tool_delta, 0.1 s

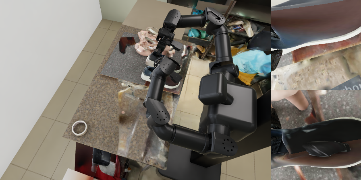R 178 981 891, -6 98 17, -46 13 -88, 14. L 125 975 693, -22 92 31, -59 13 -80, 22. Camera 1101, 0 86 51, 100 0 0

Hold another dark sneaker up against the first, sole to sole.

R501501506500501500486 L502501506500500499478
